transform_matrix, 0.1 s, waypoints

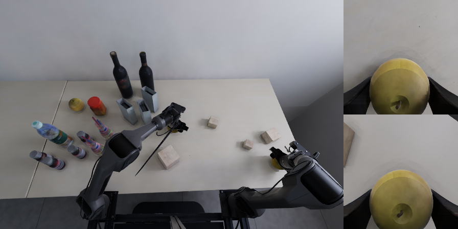R 179 -565 39, 20 -28 -94, -81 -59 0, 71. L 380 -28 42, 22 -10 -97, -45 -89 -2, 71. Camera -3 9 861, 48 -3 -88, -1 -100 2
right matrix: 0.557 -0.807 0.197 0.179 -0.758 -0.591 -0.276 -0.565 0.339 0.005 -0.941 0.039; gripper: 0.071
left matrix: 0.865 -0.450 0.223 0.380 -0.440 -0.893 -0.095 -0.028 0.242 -0.016 -0.970 0.042; gripper: 0.071

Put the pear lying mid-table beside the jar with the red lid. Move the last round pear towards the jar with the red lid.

right matrix: 0.633 -0.746 0.208 0.186 -0.707 -0.666 -0.239 -0.529 0.316 0.004 -0.949 0.081; gripper: 0.065
left matrix: 0.865 -0.449 0.224 0.364 -0.439 -0.893 -0.093 -0.016 0.242 -0.018 -0.970 0.101; gripper: 0.066
